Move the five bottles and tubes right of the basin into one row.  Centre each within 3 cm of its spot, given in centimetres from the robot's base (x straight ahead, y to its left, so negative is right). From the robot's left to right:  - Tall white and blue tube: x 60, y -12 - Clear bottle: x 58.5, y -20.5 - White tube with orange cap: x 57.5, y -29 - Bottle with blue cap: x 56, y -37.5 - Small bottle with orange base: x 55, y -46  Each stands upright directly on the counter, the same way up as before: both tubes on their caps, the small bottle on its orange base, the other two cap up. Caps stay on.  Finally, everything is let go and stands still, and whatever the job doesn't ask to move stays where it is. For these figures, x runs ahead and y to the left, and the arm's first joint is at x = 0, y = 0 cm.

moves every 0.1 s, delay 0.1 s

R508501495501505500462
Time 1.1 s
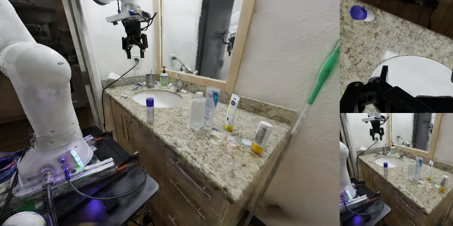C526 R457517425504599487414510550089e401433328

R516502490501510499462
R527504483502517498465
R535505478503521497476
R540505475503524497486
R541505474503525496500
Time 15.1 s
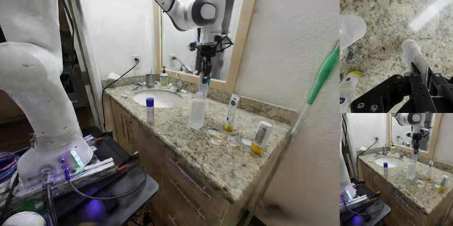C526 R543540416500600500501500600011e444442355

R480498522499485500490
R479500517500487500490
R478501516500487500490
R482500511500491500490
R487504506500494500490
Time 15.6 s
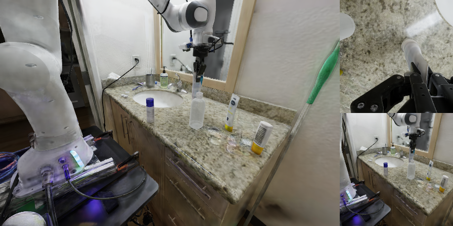C526 R537542423499600500485500599011e443442357

R491506503500496499490
R493508501500497499490
R495509502501497498490
R496509504501498498490
R497509504501498498490
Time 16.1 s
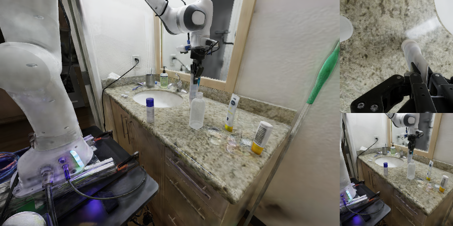C526 R535545423498600499482501598011e442442357

R497509505501498498490
R498509505501498498490
R499506505
R500504505
R501502505
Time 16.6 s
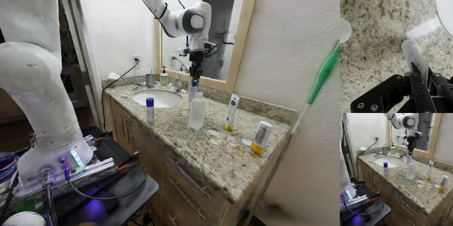C526 R534547423498600499481501598011e442442358

R501502505
R501502505
R500502504
R499502503
R499502501
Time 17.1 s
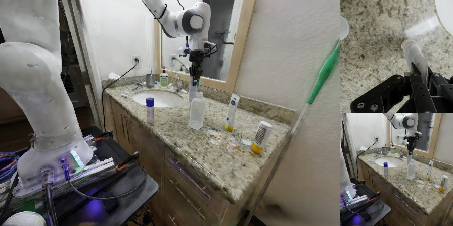C526 R534547425500600500480500598011e442442358

hold
R499502499
R499502499
R499501499
R499501499
R499501499
R499501499
R499501499
R499501499500500500540
R499501499500500500540
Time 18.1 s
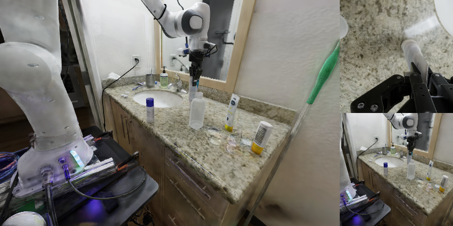C526 R534547425500600500480500598013e442442358

R499501499500500500540
R501497500500500500540
R503485501501500500540
R503475501501500500540
R502457501501500500537
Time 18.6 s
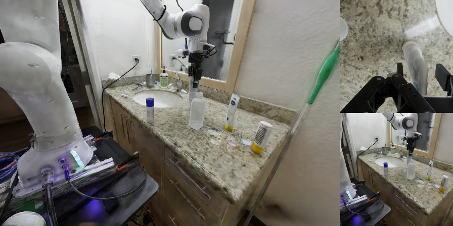C526 R534547424501600500480500598061e441441357

R500443500500500501528
R497442488499494502519
R496446477499488502509
R496460464499482502500
R495473456499478503500
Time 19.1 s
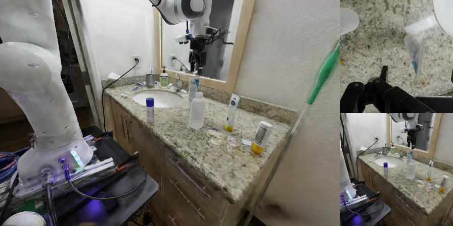C526 R535530421502600500471501596089e437438353

R494487451499476503500
R491497450500475503500
R489504451500475503500
R488507453501475503500
R490509455502475502500
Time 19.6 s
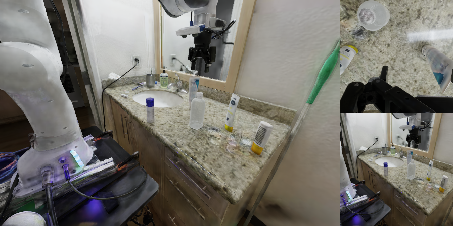C526 R535529402500600498442502581089e432436347

R492511457502475501500
R493511460502477500500
R493510466502480500500
R494507472503483500500
R495503483502489500500
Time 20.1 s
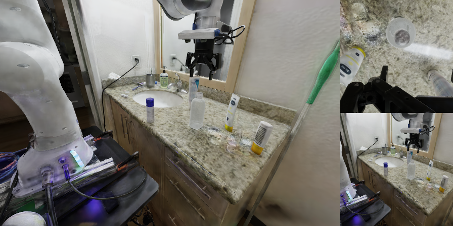C526 R534534386499600498421501561089e428434343

R496501487502491500500
R497501489502492500500
R498501489502493499500
R499500489502494499500
R499499490502494499500
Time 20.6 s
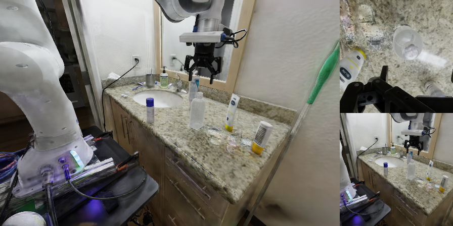C526 R533536381499600498415500553089e426434342

R499499491502495499500
R500499491502495499500
R500499491502495500500
R500498494502497500500
R500496497
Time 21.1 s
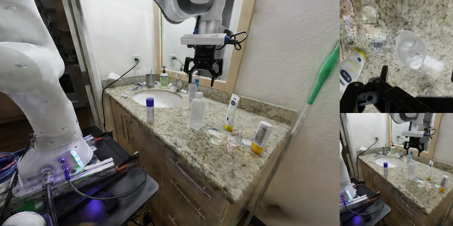C526 R533538378499600498412500547089e426433341

R500495500
R500495501
R500495501
R500495501
R500496501
R500497501
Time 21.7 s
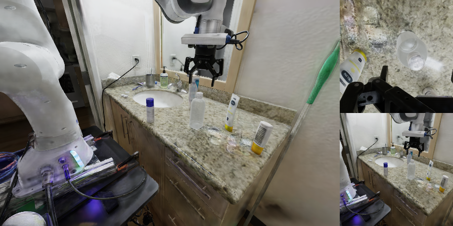C526 R533537377500600499411500547089e425433340

R499499502
R499500502
R499501502
hold
hold
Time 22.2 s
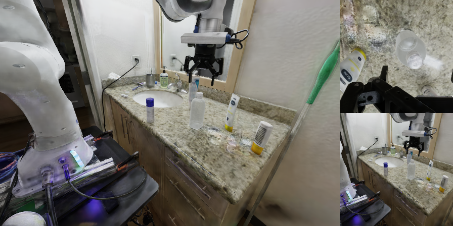C526 R533537378500600500411499546089e425433340

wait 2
R501511500
R501521500
R500532500
R501539500
R502541500
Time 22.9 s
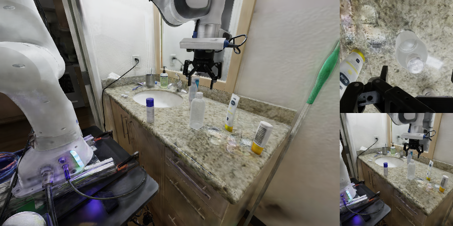C526 R532543377500600500412500547089e426434341

R503537500
R503531501
R504520501
R504516501
R503514501
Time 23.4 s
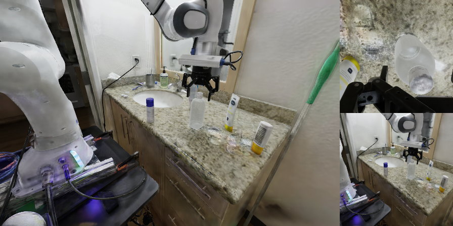C526 R532553377500600500412500547089e430435343

R503514501
R503514501
R503514501
R503513501
R503513501
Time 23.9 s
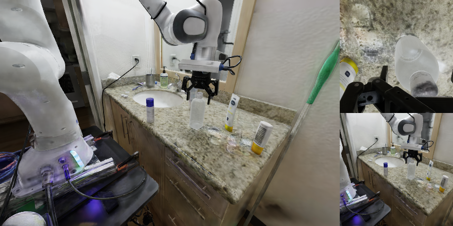C526 R532557377500600500412500547089e432435343

R503511501
R503508501
R503505501
R503504501
R503503501
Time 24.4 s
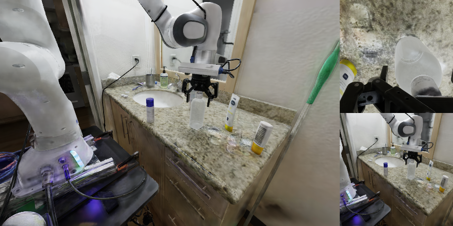C526 R532559377500600500412500547089e433436344

R503503501
R503502501
R503501501
R503500501
R502499501
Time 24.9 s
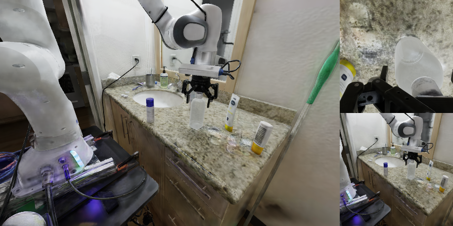C526 R532560377500600500412500547089e434436344

hold
hold
hold
hold
hold
R499500500500500500460
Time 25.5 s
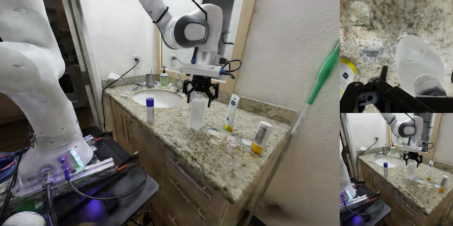C526 R533560378500600500411500547089e434436344

R499500500500500500460
R499500500500500500460
R499500500500500500460
R499500500500500500460
R499500500500500500460
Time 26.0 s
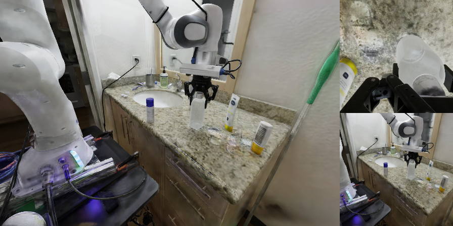C526 R533560378500600500411500547062e434436344

R499500499500500500460
R499500499500500500460
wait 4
R499494499
R499487500
R499478499
R499468500
R499470500
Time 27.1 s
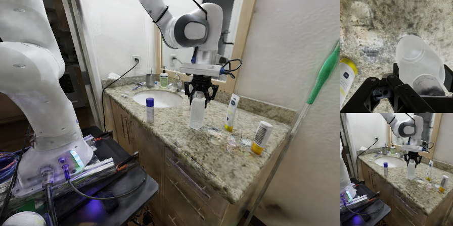C526 R533558378500600500412500547061e433436344

R499475500
R499484499
R499490499
R499492499
R499492499
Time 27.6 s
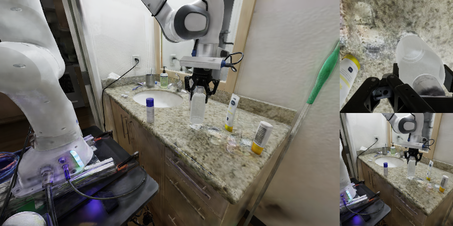C526 R533554378500600501412500547061e431435343

R500492500
R500493500
R500496499
R500498499
hold
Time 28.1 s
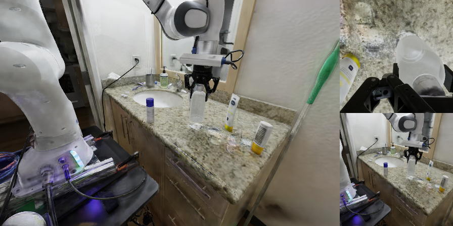C526 R533551378500600501411499546061e430435343

hold
R501501499
R501501499
hold
hold
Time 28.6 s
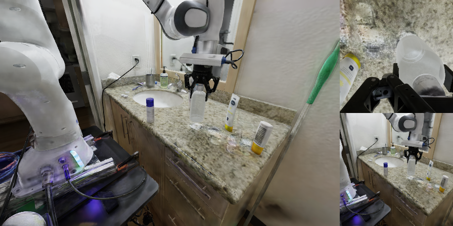C526 R533551378500600500411500546061e430435343

hold
R504502508500496500490
R508502517500492500490
R515502529500486500490
R520503538500482500490
R524504543500479501490
R525505545500478501490
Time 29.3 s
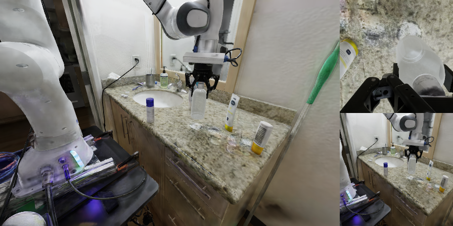C526 R536550386501600500406501533061e433436346

R526506545500477501490
R527506545500477501490
R521506532500483501490
R520507530500484502490
R518508526500485501490
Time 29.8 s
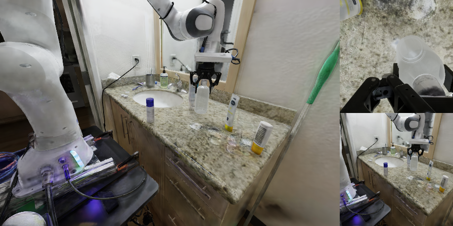C526 R543551400501600500401501511061e441440352

R517509526500485501490
R513508521500489501490
R510512515500492501490
R507515510501495501490
R505516507501496501490
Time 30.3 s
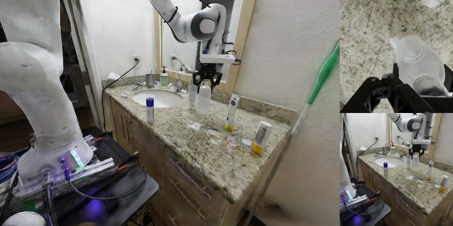C526 R546553406500600499400500500061e446443355

R505516506501497501490
R505515507501497500490
R506514507502497500490
R507514508502497499490
R507513508502497499490
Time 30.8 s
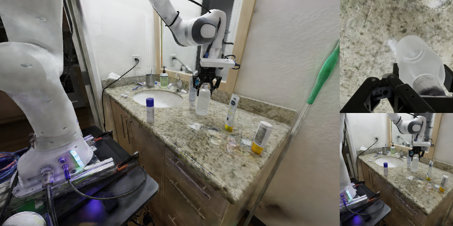C526 R546557405498600498400498499061e448444356

R507511508502497498490
R507508508502497498490
R507506508502497498490
R506505507502497498490
R506505507502497498490
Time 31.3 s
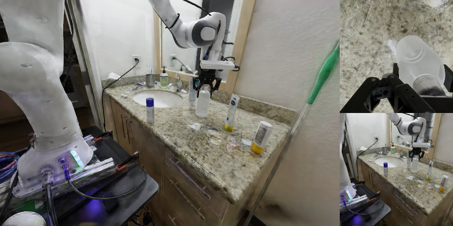C526 R546559406498600498400498498061e449445357

R506505507502498499490
R505505505
R504504503
R503503502
R501503501
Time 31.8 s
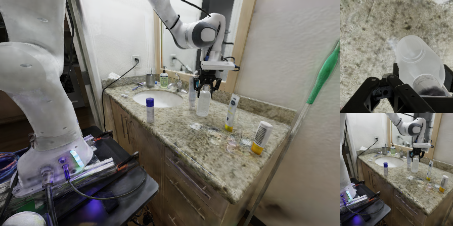C526 R547559408500600499400500496061e450445357

R500503500
R500503500
R499503500
R499503500
R499503500
R499502500
R499502500
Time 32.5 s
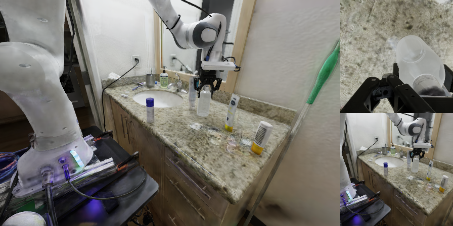C526 R548559407500600499400500496061e450446357

R499502500
R499502500
R499502501
R499502501500500500528
R499502501500500500528
R499502501500500500528
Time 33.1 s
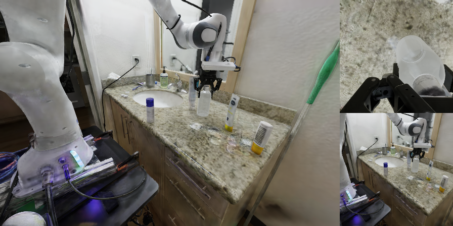C526 R548560407500600500400500496069e450446357

R499500500500500500520
R498487500500500500511
R498477500
R498459500
R496442499
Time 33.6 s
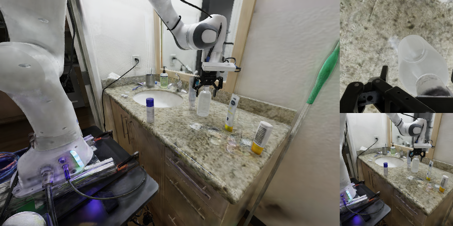C526 R549559408501600500400501496089e450446356

R499437488500499501500
R502439478
R508456466499497502500
R513472457499497502500
R516483454499497502500
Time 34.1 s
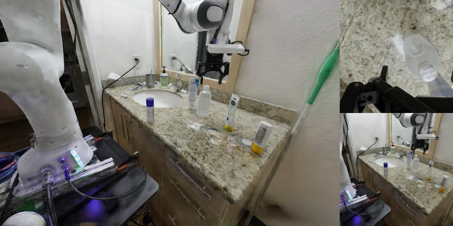C526 R553541402502600501400502494089e447443353

R517488454499497502500
R517489455499497502500
R518489457499497503500
R517489460499497503500
R516490465499497503500
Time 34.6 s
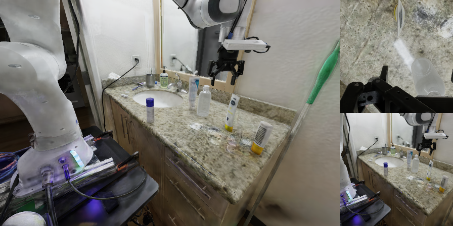C526 R562540385502600501400502490089e449443350

R513491471499497502500
R507492482499498502500
R505492485499498502500
R503491487499499503500
R503491486499499503500
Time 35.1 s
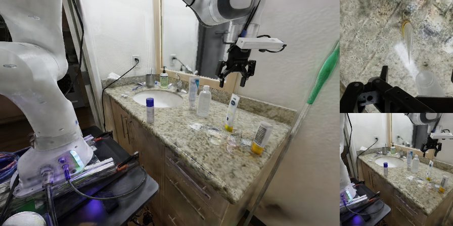C526 R566539378502600501401502487089e452444348

R503491486
R503492487
R502492488
R501493488
R501492488
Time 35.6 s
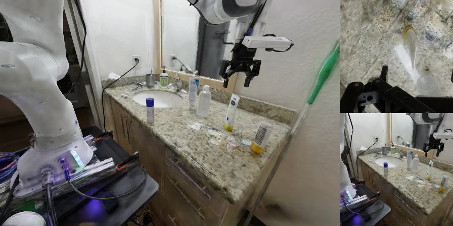C526 R569538374502600501401502487089e453445348

R500492490
R498492493
R497493495
R496493497
R496493497
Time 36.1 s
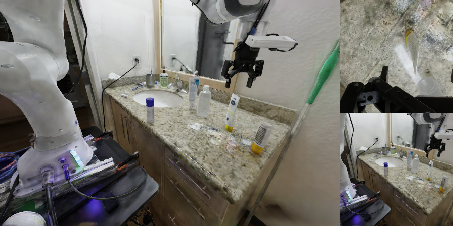C526 R570538373502600501401502487089e454445347

R496493497
R497494497
R498496498
R498498499
hold
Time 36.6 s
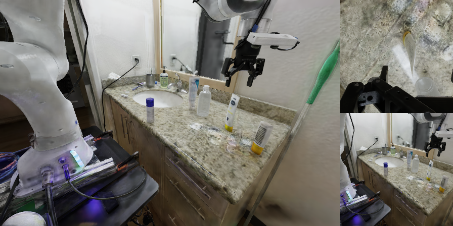C526 R569536372500600500401500487089e454446347

hold
hold
hold
hold
hold
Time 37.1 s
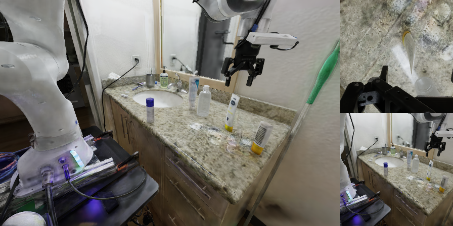C526 R569536372499600500401499487089e454446347

hold
R500512500500501500460
R500524500500502500460
R501534500500502500463
R502538500500502499474
R503535501500502498484
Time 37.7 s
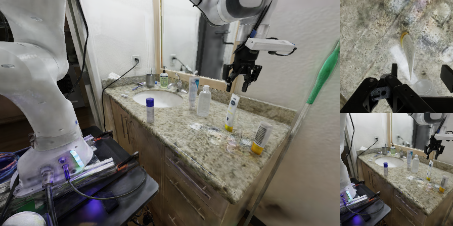C526 R568543372497600500401497487055e455447348

R503524501500502497494
R503518502501502497500
R503514502501501497500
R503513502501501497500
R503514501500501497500
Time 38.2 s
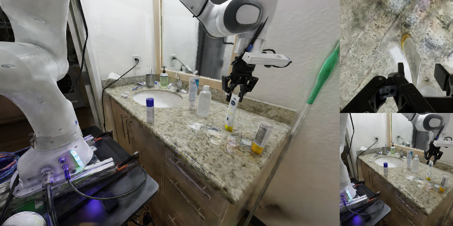C526 R568550372497600500401497488049e457448349

R503514501
R503514502
R503513502
R503511502
R503508501
